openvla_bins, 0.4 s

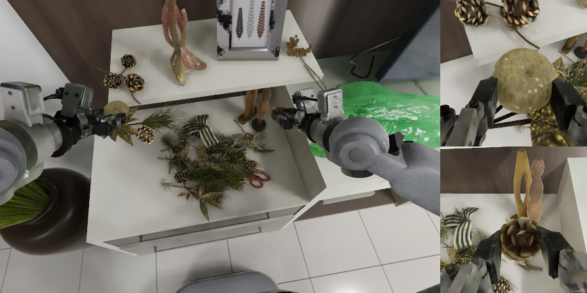R 176 -101 709, -25 -32 91, 94 -29 16, 38. L -243 -79 571, 19 -34 92, 97 20 -13, 44. Camera 902, 0 -48 -88

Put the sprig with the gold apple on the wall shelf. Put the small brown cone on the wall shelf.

127 110 90 127 128 129 0 96 97 81 127 121 115 0
